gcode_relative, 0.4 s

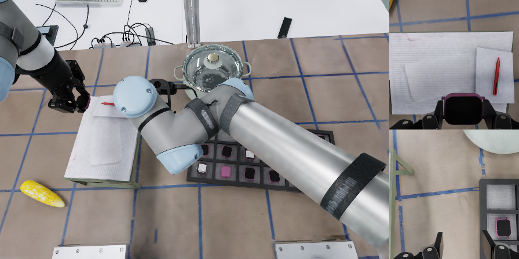R 466 84 195, 24 -3 -97, -9 -100 1, 49. L 502 309 315, 0 0 -100, 100 -9 0, 51. Camera 178 -25 813, 41 4 -91, -2 -100 -5

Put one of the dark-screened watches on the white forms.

T1 G91 G1 X-17.3 Y-58.0 Z-67.0 A0.0 B0.0 C0.0 S49.0
T2 G91 G1 X0.0 Y0.0 Z0.0 A0.0 B0.0 C0.0 S19.0
